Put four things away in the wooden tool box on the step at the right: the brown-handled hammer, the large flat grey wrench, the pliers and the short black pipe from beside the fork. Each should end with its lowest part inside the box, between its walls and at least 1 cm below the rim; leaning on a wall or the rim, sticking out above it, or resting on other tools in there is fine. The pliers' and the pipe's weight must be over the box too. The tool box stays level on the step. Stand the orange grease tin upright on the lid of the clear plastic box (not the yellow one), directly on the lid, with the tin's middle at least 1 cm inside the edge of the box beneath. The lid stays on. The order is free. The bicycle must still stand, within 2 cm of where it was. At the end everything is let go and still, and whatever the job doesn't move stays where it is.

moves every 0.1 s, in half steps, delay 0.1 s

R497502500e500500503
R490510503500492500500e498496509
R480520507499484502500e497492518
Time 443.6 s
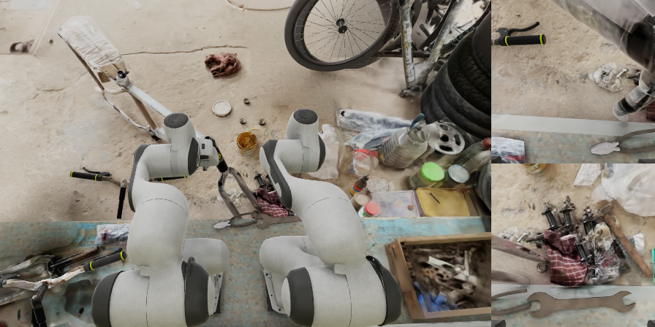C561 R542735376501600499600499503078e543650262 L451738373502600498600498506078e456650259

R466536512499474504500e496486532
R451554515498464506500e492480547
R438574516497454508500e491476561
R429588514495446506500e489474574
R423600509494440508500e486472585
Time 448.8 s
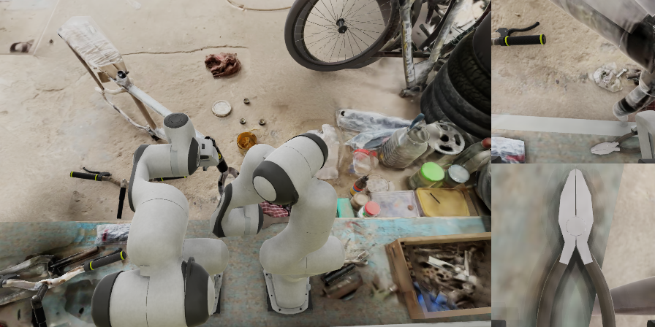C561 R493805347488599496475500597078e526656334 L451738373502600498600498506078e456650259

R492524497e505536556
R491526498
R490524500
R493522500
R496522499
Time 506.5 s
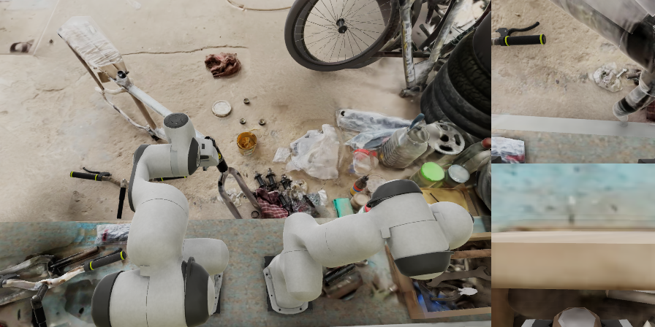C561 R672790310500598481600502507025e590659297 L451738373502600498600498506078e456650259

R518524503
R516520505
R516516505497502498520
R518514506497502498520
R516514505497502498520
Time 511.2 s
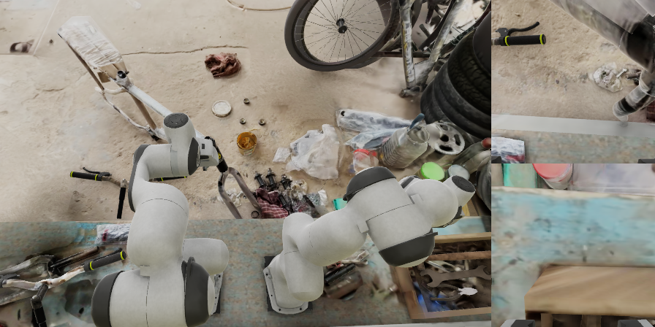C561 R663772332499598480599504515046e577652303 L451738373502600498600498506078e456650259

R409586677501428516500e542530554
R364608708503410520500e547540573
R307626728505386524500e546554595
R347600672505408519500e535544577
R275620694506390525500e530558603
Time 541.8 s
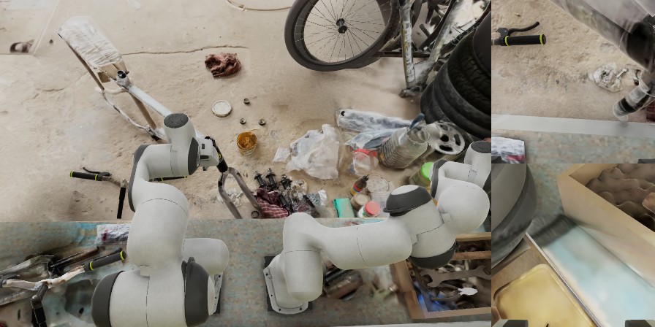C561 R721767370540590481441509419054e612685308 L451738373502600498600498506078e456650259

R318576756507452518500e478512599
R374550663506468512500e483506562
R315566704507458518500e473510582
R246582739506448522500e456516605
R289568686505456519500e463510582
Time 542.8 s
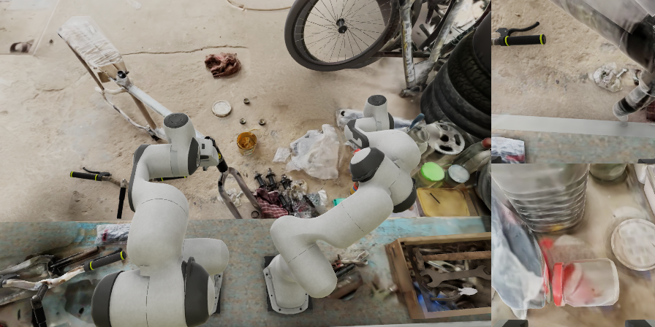C561 R640793449525597503491505401054e598692345 L451738373502600498600498506078e456650259

R193570596497452520500e420514582
R302544553499468514500e447506547
R254552547497462518500e430510555
R209562533495456519500e414514560
R268550518497464518500e433510545
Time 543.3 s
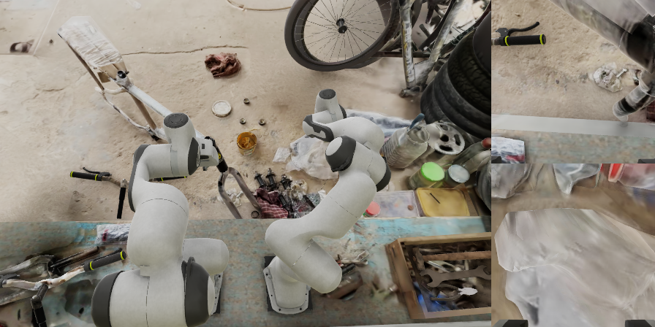C561 R589804465515599505516502401054e583696359 L451738373502600498600498506078e456650259

R235554502495460516500e415512549
R232552482495458516500e412510544
R223554465492458517500e406512541
R300540466495468514500e431506528
R323534459493472512500e436506522
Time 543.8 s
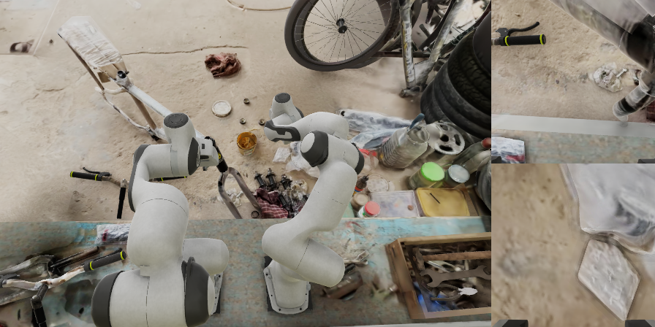C561 R535815464506600502541500409054e567700368 L451738373502600498600498506078e456650259

R356528458496476512500e449504514
R377524457496478512500e457502510
R408518463497482510500e470500507
R449510474497488508500e484496501
R484502485500494507500
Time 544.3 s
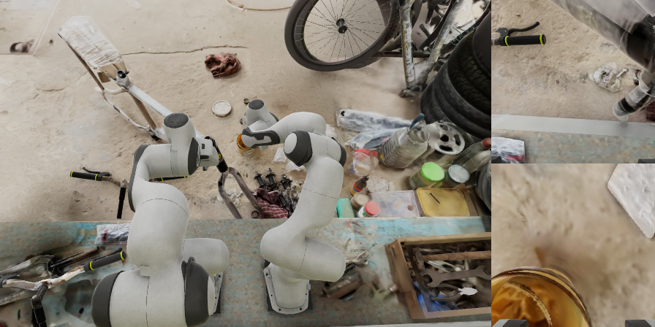C561 R511820458503600500552498414054e556702372 L451738373502600498600498506078e456650259

R503498492501496506500
R508496493501498506500
R505494494500498507500
R500494493500496507500
R502494491501496506500
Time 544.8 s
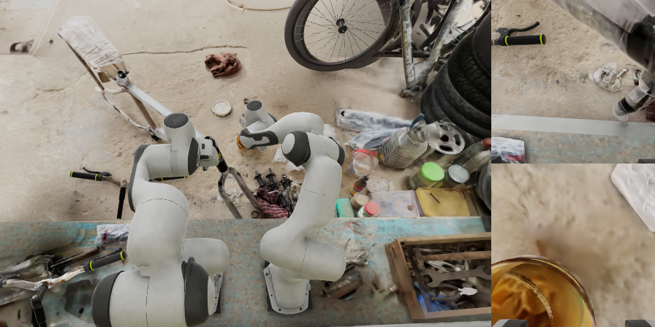C561 R512821458501600500552499415054e555702372 L451738373502600498600498506078e456650259

R502494491
R502494491
R500492493
R498490496
R498492499
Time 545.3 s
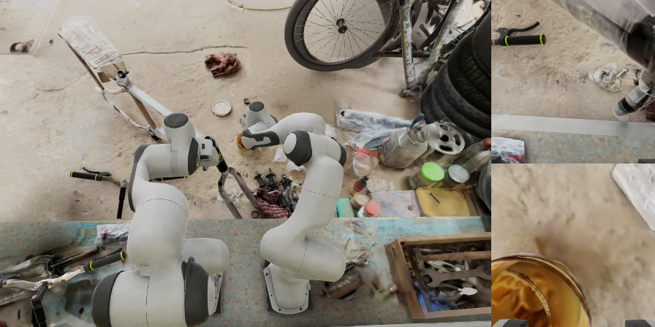C561 R512820457500600500553500415054e556701372 L451738373502600498600498506078e456650259

R498496499
hold
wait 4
R493516492
R488532483
R486542482
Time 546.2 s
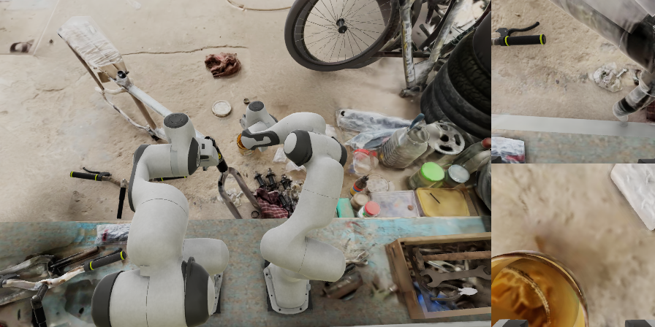C561 R512820456500600500554500416054e556701371 L451738373502600498600498506078e456650259

R488550486
R494550495
R496548502
R497542508
R497536510504502495500
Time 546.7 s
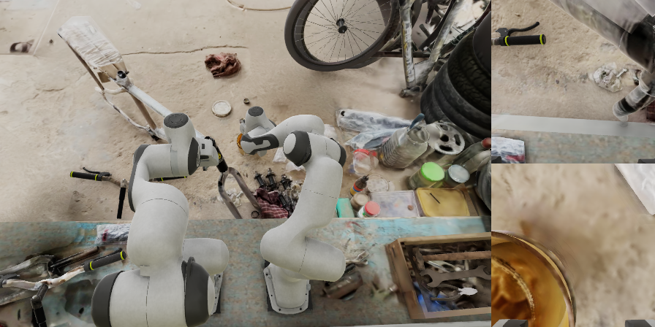C561 R510826452498600498554499416054e556703372 L451738373502600498600498506078e456650259

R496532515504502495500
R497530518505502496500
R497524520506502495500
R497522520506502495500
R497520520506502495500
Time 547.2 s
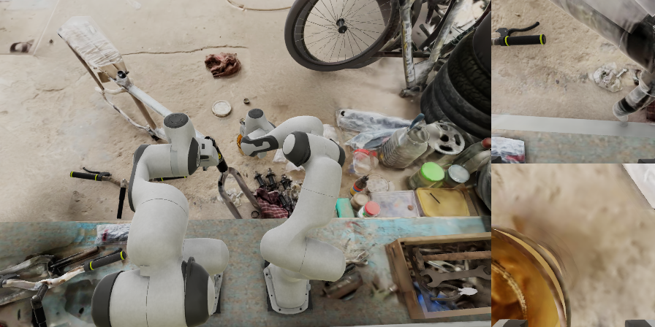C561 R510829451498600497554499416054e556704373 L451738373502600498600498506078e456650259

R497518520506502495500
R497516520505502496500
R498518519505502496500
R498516516505502496460
R499514512502502497460
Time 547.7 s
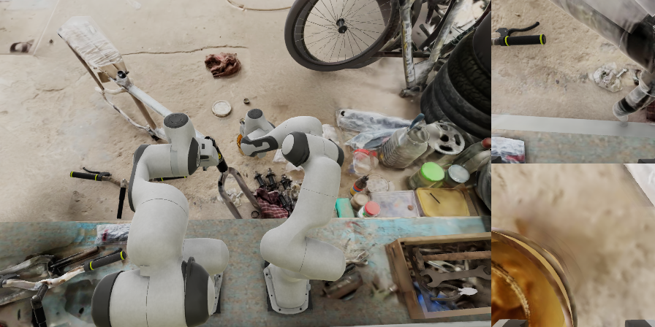C561 R510830453499600499553500415039e555706373 L451738373502600498600498506078e456650259

R500508507501502498461
R499500504500500500482
R501498498500500500494
R502498497498500499494
R502498497498500499494
R509452502
R517406508
R532364517
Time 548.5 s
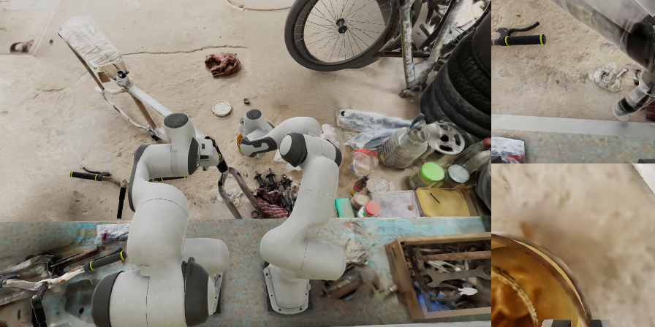C561 R510830455500600501552500415006e555705373 L451738373502600498600498506078e456650259

R546330525
R540356513
R548360509496496502494
R551364506493494502494
R560360510493494502494
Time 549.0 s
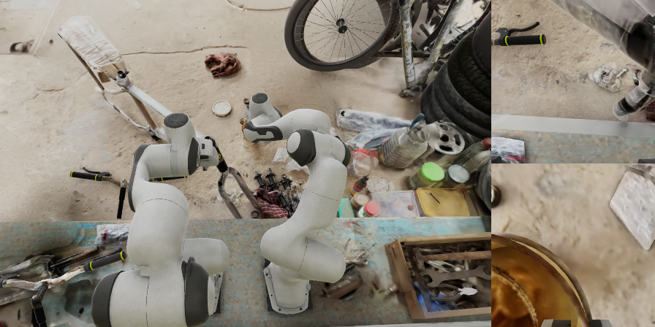C561 R518808463501600502551502414006e559696369 L451738373502600498600498506078e456650259

R570350520493494502494
R577346531494494501494
R577346538496494502494
R576350542495494504494
R573354546495494504494
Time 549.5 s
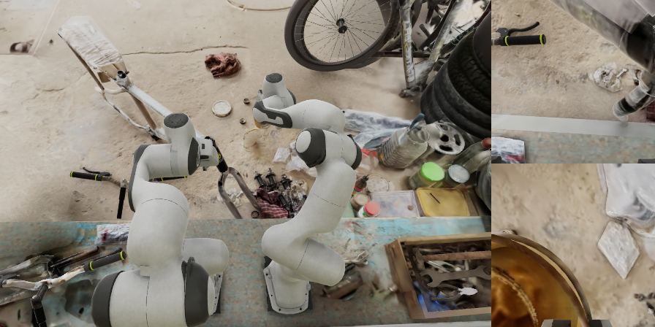C561 R533784471502600502551501414006e563688364 L451738373502600498600498506078e456650259

R548394529494494505494
R520430513495494506494
R497462498495494506494
R486478489495494506494
R484482488495494506494
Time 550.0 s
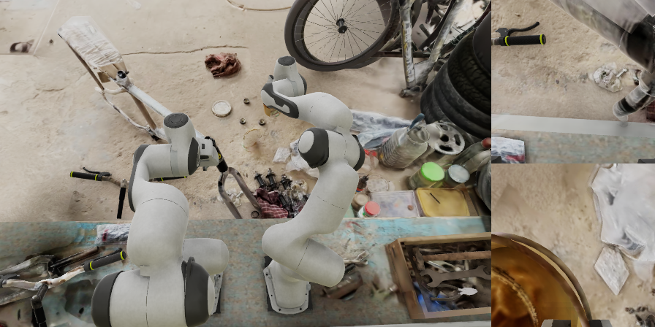C561 R541773476502600502550500414006e564686363 L451738373502600498600498506078e456650259

R484482488495494506494
R488482489496494505494
R496484492
R504486495
R508490496
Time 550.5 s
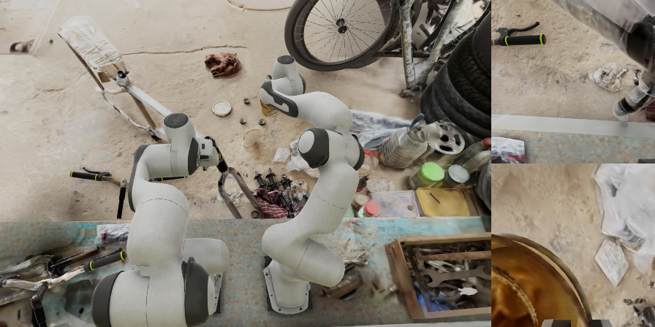C561 R539772475499600500553500415006e564686363 L451738373502600498600498506078e456650259

R505494496
R502498497
hold
R498502496
R498504496
R497502498
hold
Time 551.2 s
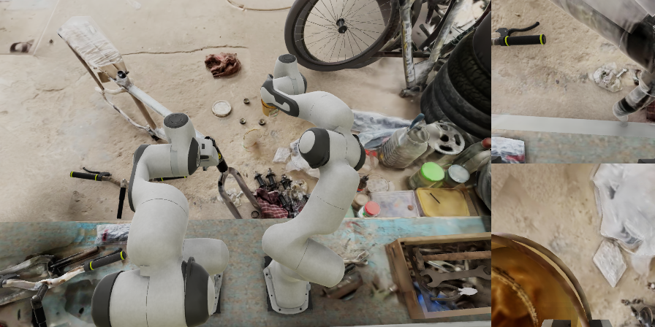C561 R540771475499600500553500415006e565685362 L451738373502600498600498506078e456650259

hold
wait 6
R524506498500506500494e508498496
R588514486500522500494e529492485
R685528465500544500494e562482464
R791540427500570500494e596468437
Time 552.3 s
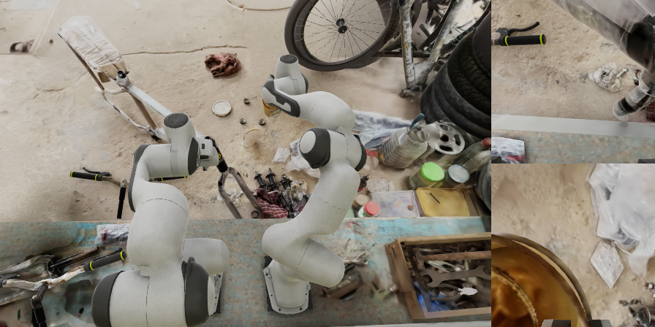C561 R547772473500600499547499412006e568684360 L451738373502600498600498506078e456650259

R745534435500558500494e581472443
R795540390500574500494e592464422
R684526416503554500494e556472442
R738532362501574498494e564460418
R794538291501596498494e573450390
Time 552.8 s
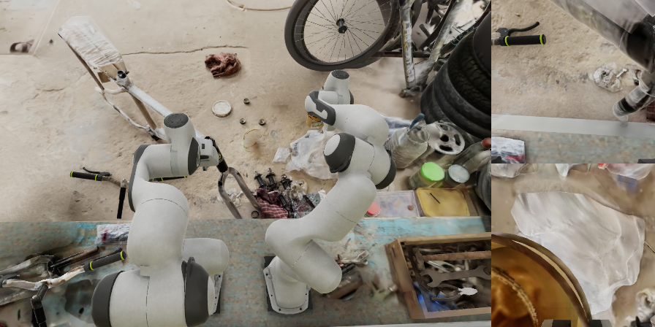C561 R599779457499600498507498400006e584680348 L451738373502600498600498506078e456650259

R735528322501580498494e555456408
R654516373503552500494e535468434
R664518331504566498494e532464419
R687522267502588497494e529456399
R655516299502574497494e521462416
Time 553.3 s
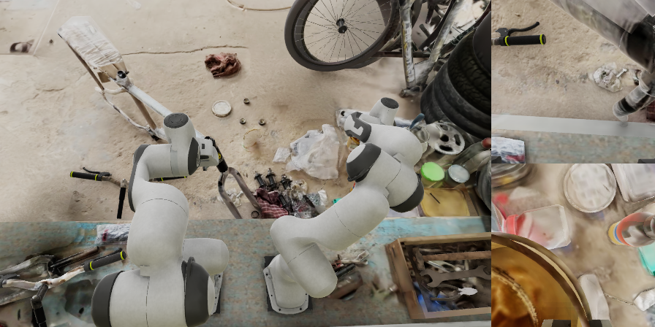C561 R641785424498600498459497409006e594675333 L451738373502600498600498506078e456650259

R674518241502584497494e524460393
R602510326502558497494e510470427
R589510309502564497494e503468427
R572508319502562497494e498470433
R555504348504552495494e494474445
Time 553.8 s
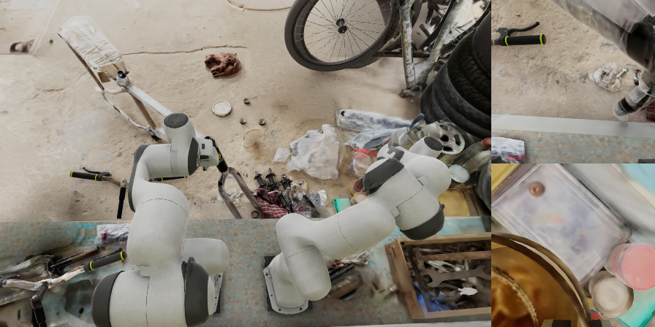C561 R669789381498600499424498435006e598670317 L451738373502600498600498506078e456650259

R532500401504534495494e493480462
R509496459502518497494
R494496501502508497494
R491494518
R494496518
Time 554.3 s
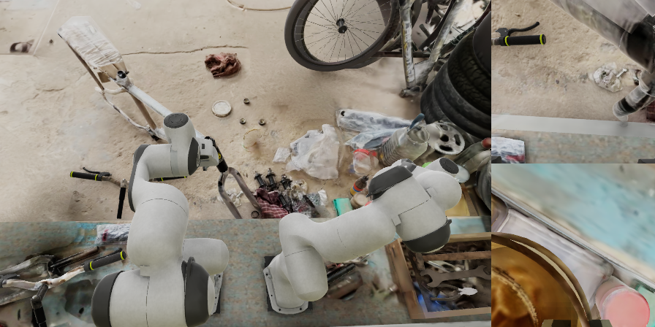C561 R673789368499600499415498447006e598668311 L451738373502600498600498506078e456650259

R498496513
R500498507
hold
hold
hold
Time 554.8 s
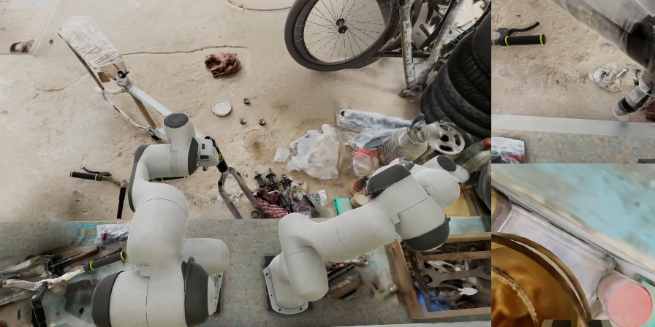C561 R673789369500600500415500447006e598668312 L451738373502600498600498506078e456650259

hold
R501532498
R501562498
R501590498
R504586501
R508594503
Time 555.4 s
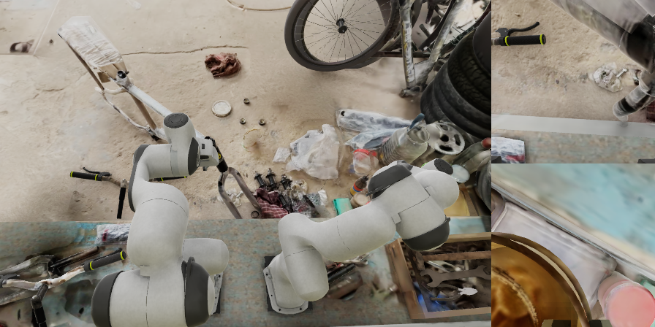C561 R672796368500600501414500448006e600670313 L451738373502600498600498506078e456650259

R511596506
R515588506
R517580508
R520568510
R522558511e524546528
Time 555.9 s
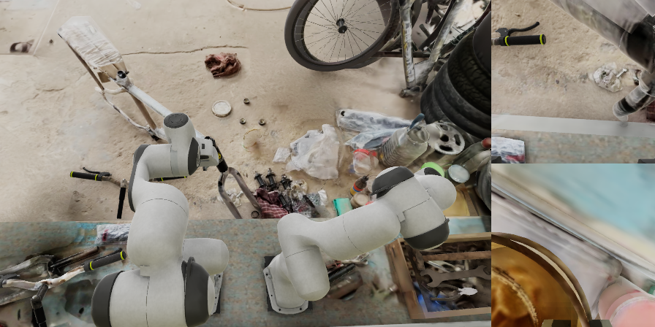C561 R670808368499600501414500448006e605676315 L451738373502600498600498506078e456650259

R523548510e519540527
R520542510
R517538510
R517534510
R516528509
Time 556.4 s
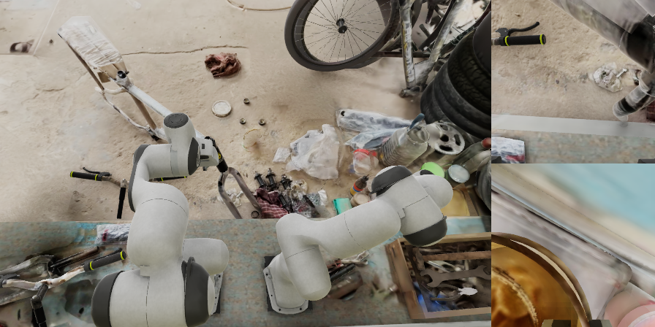C561 R671813368500600500415500448006e606680318 L451738373502600498600498506078e456650259

R516524509
R516522509
R516520509
R516520509
R512518507
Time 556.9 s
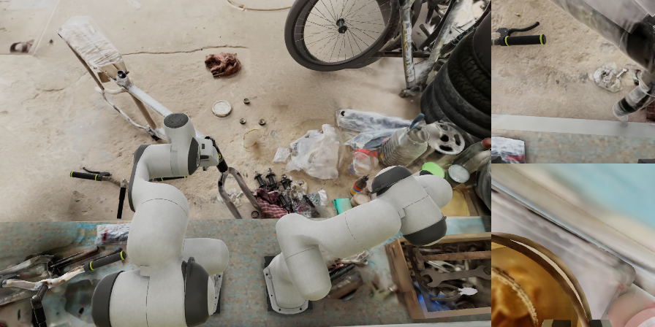C561 R672814368500600500414500448006e607681318 L451738373502600498600498506078e456650259

R508514506499498502534
R505508504499498502534
R503504500499498502530
R498502496499498502508
R493504492
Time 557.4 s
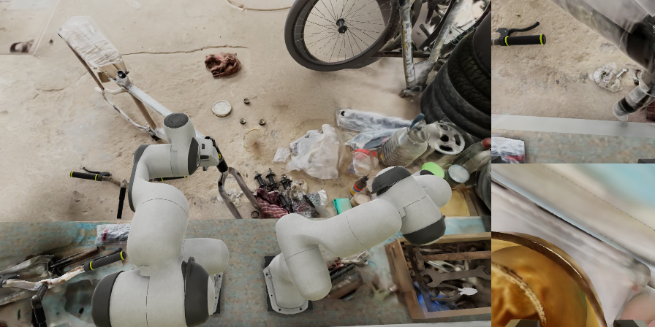C561 R674816370501600501415501448041e608683319 L451738373502600498600498506078e456650259

R492502494
R492500494
R494450495
R495402496
R494354498
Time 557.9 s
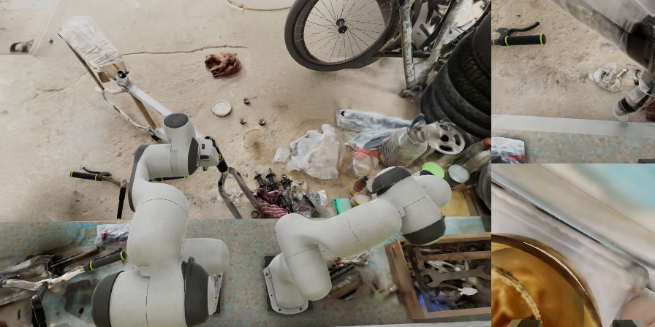C561 R674815369500600500415500447040e607681319 L451738373502600498600498506078e456650259

R491322496
R484356491500500500538
R478360486499500502538
R472362484500500503526
R474400485500500503505
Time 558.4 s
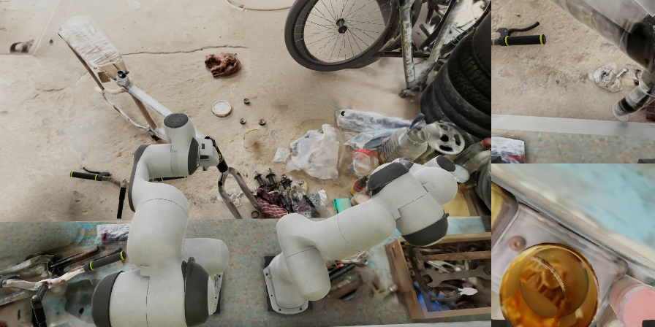C561 R676789371500600500415500447079e599670315 L451738373502600498600498506078e456650259

R476432485
R476468485
R477490487
R478498489
R484496491
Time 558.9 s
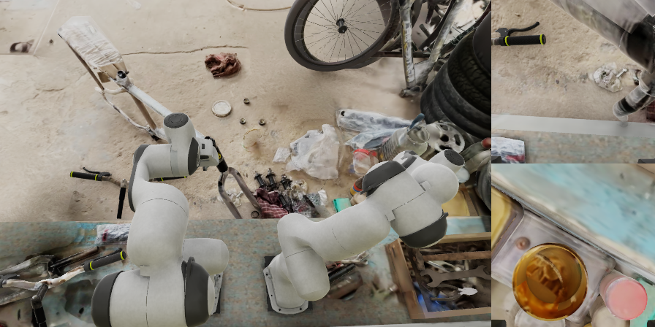C561 R674781370500600499415499447078e594664313 L451738373502600498600498506078e456650259

R492490494
R498490499
R502492501
R502496504
hold
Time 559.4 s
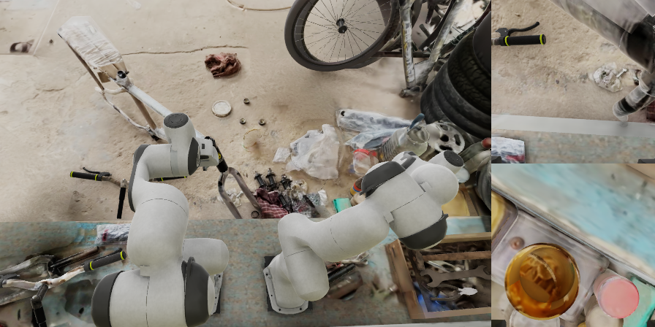C561 R673779369500600499415499447078e593663312 L451738373502600498600498506078e456650259

R503504502
R502504501
R503504502
R503504502
R503504502
R503504502
R502504501
R503504500
R503504500
R503504500
R503504500
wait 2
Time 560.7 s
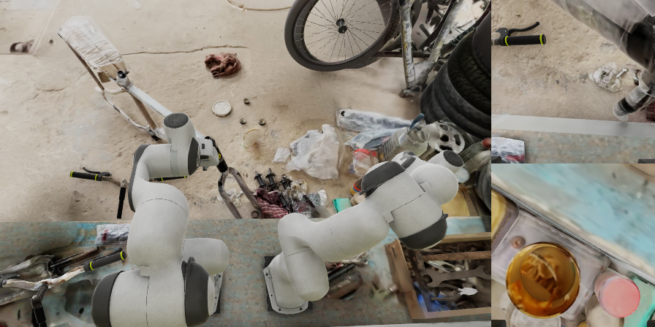C561 R673780369500600500415500447078e593663312 L451738373502600498600498506078e456650259

hold
hold
hold
hold
hold
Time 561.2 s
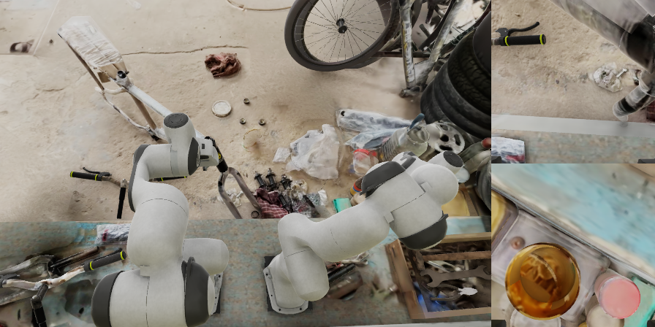C561 R673780369500600500415500447078e593663312 L451738373502600498600498506078e456650259

hold
hold
hold
hold
hold
